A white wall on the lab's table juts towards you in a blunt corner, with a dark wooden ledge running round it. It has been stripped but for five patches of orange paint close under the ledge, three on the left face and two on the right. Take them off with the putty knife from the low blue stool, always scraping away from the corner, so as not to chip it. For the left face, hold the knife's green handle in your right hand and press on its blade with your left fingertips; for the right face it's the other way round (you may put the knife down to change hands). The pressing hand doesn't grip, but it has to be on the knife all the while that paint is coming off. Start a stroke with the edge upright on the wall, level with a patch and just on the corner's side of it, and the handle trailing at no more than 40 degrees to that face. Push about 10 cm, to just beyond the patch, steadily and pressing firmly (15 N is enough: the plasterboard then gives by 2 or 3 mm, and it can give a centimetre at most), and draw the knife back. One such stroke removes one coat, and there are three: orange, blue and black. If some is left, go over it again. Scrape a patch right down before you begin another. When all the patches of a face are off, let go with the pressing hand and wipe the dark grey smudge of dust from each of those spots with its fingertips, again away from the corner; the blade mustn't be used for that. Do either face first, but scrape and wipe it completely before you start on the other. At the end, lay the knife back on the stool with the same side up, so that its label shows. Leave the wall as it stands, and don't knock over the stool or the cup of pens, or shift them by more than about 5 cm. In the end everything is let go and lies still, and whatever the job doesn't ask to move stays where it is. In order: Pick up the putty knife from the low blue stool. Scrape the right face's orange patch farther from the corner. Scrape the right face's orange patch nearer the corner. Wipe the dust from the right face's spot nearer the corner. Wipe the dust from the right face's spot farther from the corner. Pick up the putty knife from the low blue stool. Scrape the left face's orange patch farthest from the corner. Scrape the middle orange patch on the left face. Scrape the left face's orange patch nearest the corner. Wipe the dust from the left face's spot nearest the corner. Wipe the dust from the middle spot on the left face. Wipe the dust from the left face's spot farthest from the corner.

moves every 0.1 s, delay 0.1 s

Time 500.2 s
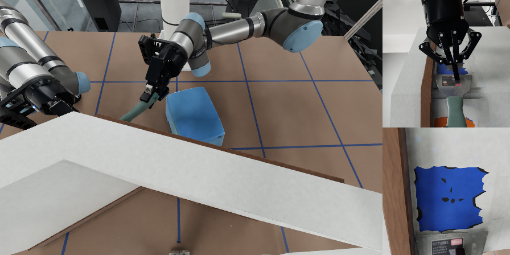C565 R454589285576520439486598515000 L479585309462504408503600504026

R505498497 L503501498
R502498494 L501501496
R496499491 L495501493
R490499489 L490501490
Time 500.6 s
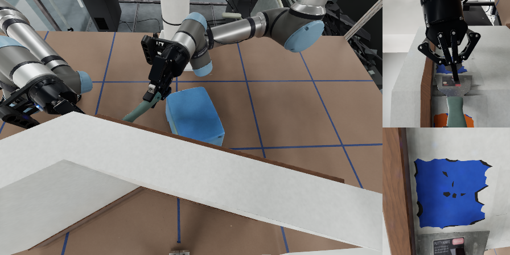C565 R456589285577520439486598515000 L480585309462505408503600504026

R484498487 L484500489
R486497489 L486500491
R485497489 L484499491
R484497488 L483499490
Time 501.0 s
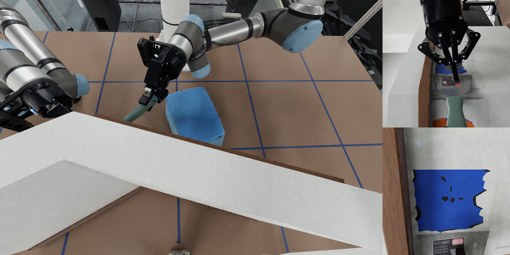C565 R453589283577520439486598515000 L478585307462505408504600504026

R482497487 L481499489
R485497490 L484499491
R484497489 L483499491
R483497489 L483500491
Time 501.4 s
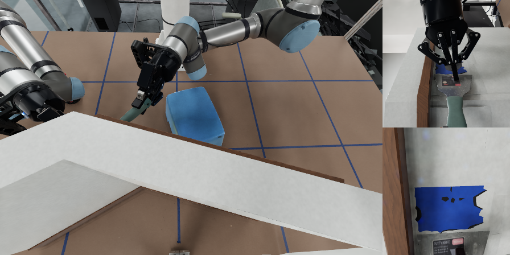C565 R449589281577520439486598515000 L474585304462505407504600504026

R481498488 L481500490
R485498490 L484500492
R484498489 L483500491
R483498489 L483500491
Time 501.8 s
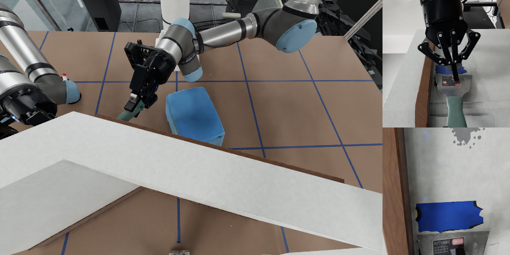C565 R445589278577520439486598515000 L470585302462505408503600504026

R481498488 L481500490
R485498490 L485500491
R484498489 L484499491
R483497488 L483499490
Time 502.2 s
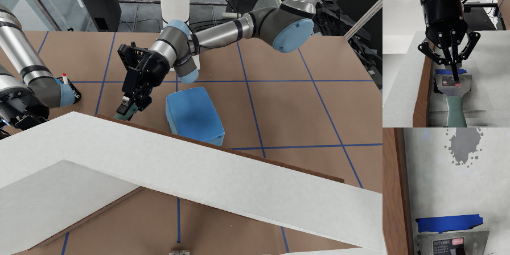C565 R441589276577520439486598515000 L466586300462505408503600504026

R482497487 L481499489
R485497489 L485499491
R486497495 L486499496
R487497500 L487499501
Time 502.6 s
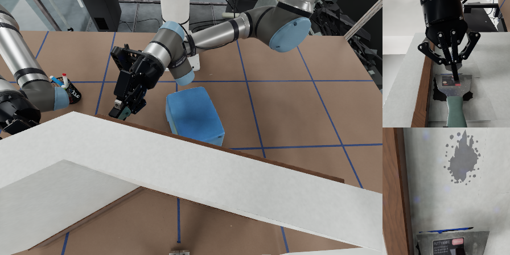C565 R437589274577520439486598515000 L462585297462505408504600504026

R496497505 L496500506
R503498509 L503500510
R511498511 L510501513
R516499512 L516501515
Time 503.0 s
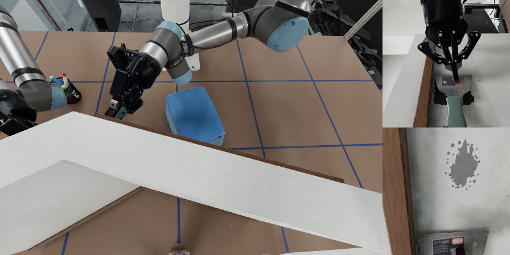C565 R436589275577520439486598515000 L460585298462505408503600504026

R519500513 L519502515
R520499513 L520502515
R521499513 L521502515
R521499513 L521502515
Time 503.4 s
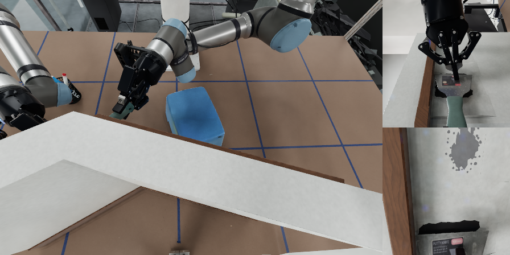C565 R440589278577520439486598515000 L465585301462504408503600504026

R518499511 L518502513
R518499511 L518501513
R519500510 L518501512
R520500510 L520501512
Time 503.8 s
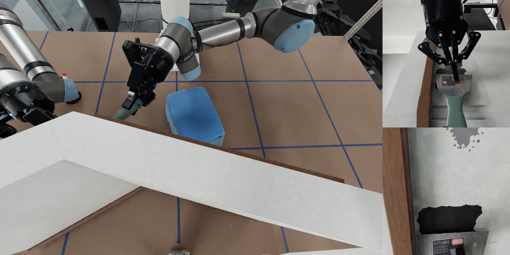C565 R444589280577520439486598515000 L469585304462504408503600504026

R522500511 L521501512
R523499511 L522502513
R524498511 L522502513
R524498511 L522502513
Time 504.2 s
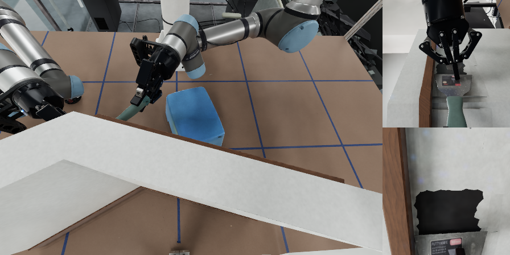C565 R449589283576520439486598515000 L474585306462504408503600504026

R524498511 L522502513
R520498509 L519501511
R514498505 L513501507
R509498500 L508501502
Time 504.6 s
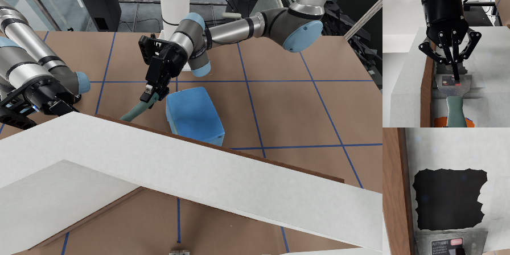C565 R454589285576520439486598515000 L479585309462504408503600504026

R505498496 L503501498
R502498494 L501501496
R496499491 L495501493
R490499489 L490501490
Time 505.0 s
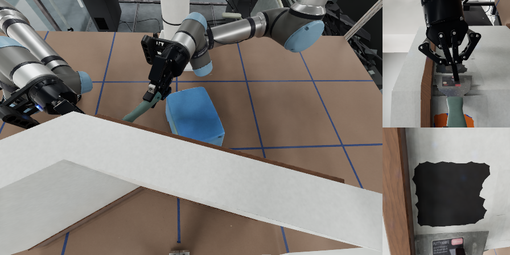C565 R456589285577520439486598515000 L480585309462505408503600504026

R485498487 L484500489
R487497489 L486500491
R485497489 L484500491
R484497488 L483500490
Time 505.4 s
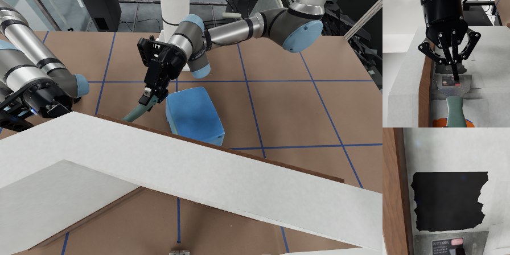C565 R453589283577520439486598515000 L478585307462505408504600504026

R482497487 L481500489
R485497490 L484500491
R484497489 L483500491
R483497489 L483500491
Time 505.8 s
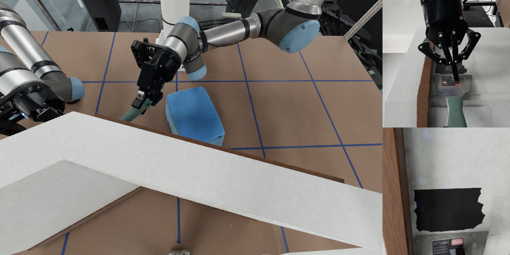C565 R449589281577520439486598515000 L474585304462505407503600504026

R482497488 L481500490
R485497490 L484500492
R484497489 L483500491
R483497489 L483500491
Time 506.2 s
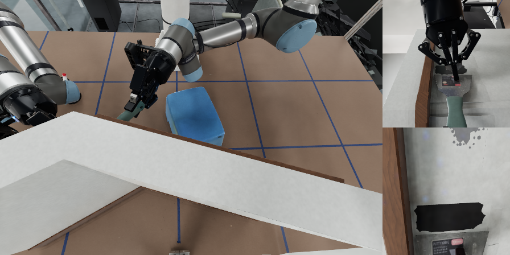C565 R445589278577520439486598515000 L470585302462505407503600504026

R481497488 L481500489
R485497490 L485500491
R484497489 L484500491
R484497489 L483500490
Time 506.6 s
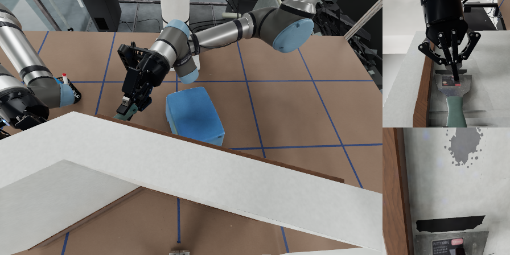C565 R441589276577520439486598515000 L466585300462505408503600504026

R482497487 L482500489
R486497489 L485500491
R486497495 L486500496
R487497500 L487500502
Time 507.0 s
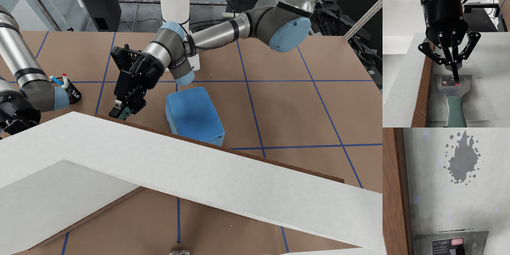C565 R437589274577520439486598515000 L462586297462505408503600504026

R496497505 L495499507
R503498509 L503499510
R511498511 L510500513
R516499513 L516501514
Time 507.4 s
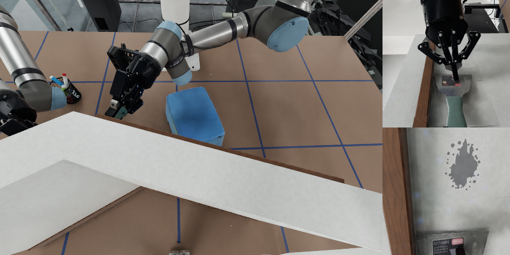C565 R436589274577520439486598515000 L460585298462505408503600504026

R519499513 L519502515
R520499514 L520502515
R521499513 L521502515
R521500513 L521502515
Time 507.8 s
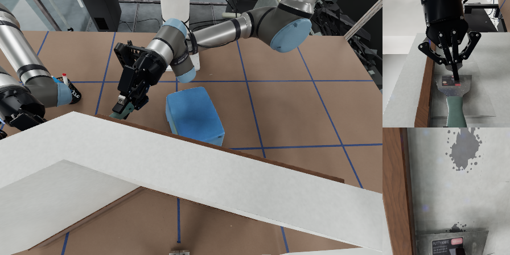C565 R440589278577520439486598515000 L465585301462504408503600504026

R518500511 L518502513
R517500511 L517502512
R516499510 L516501512
R516499510 L515501511
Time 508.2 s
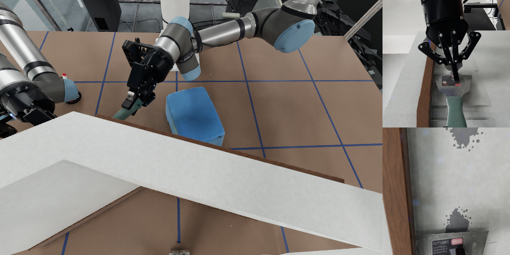C565 R444589280577520439486598515000 L469585304462504408503600504026

R515499509 L515501511
R514499508 L514501510
R513499508 L513502510
R512499507 L512502509
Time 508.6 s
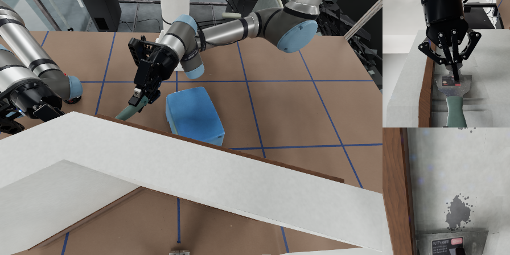C565 R448589283577520439486598515000 L473585306462504408503600504026

R511499506 L510502508
R510499506 L509502507
R509499505 L508501507
R508499505 L508501506
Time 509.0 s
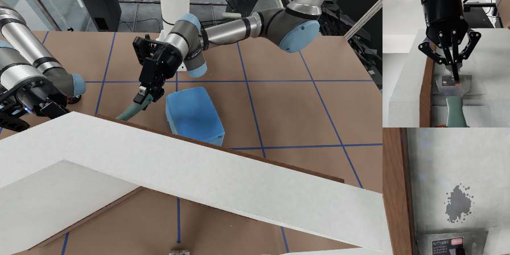C565 R450589284576520439486598515000 L475585308462504408503600504026

R508499504 L507501506
R507499504 L507501505
R507499503 L506502505
R506499503 L505502505
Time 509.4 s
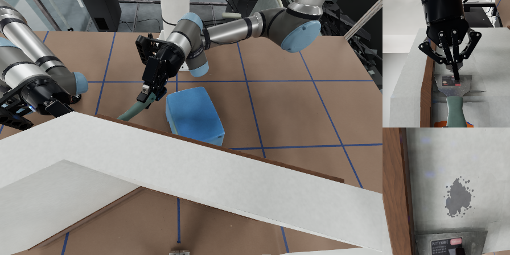C565 R452589285576520439486598515000 L477585309462504408503600504026

R506498503 L505502505
R505498503 L504502504
R505498503 L504501504
R505498502 L504501504
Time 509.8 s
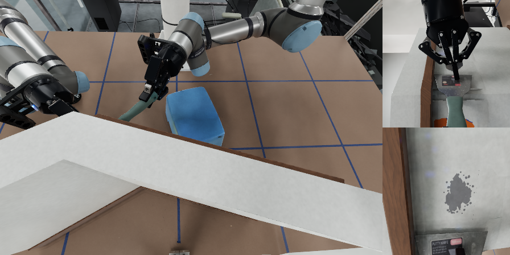C565 R453589286576520439486598515000 L478585309462504408503600504026

R505498502 L504501504
R505499502 L504501504
R505498502 L504501504
R505498502 L504501504
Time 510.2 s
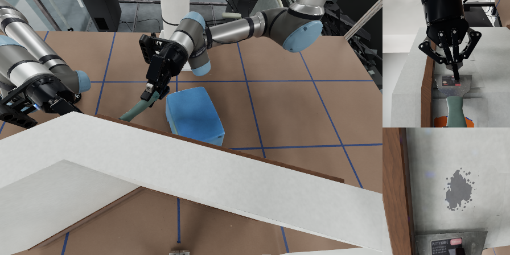C565 R454589286576520439486598515000 L479585310462504408503600504026

R505498502 L504502504
R505498502 L504502504
R504498502 L503502503
R504498502 L502501503
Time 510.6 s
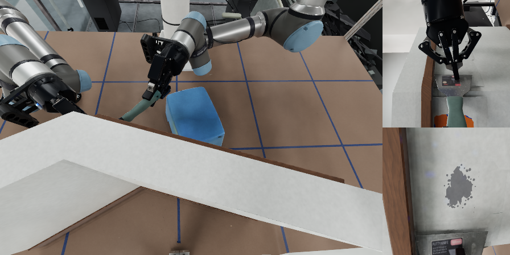C565 R455589287576520439486598515000 L480585310462505408503600504026

R503498501 L501501502
R502499501 L501501502
R502499500 L500501502
R501499500
R501498500
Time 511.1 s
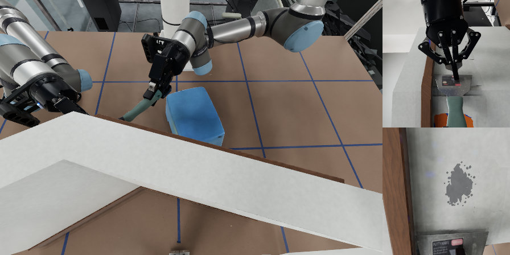C565 R455589287576520439486598515000 L480585311462505408503600504026

hold
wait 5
R496502499 L504500504
R492503499 L509500508
R488504498 L513500512
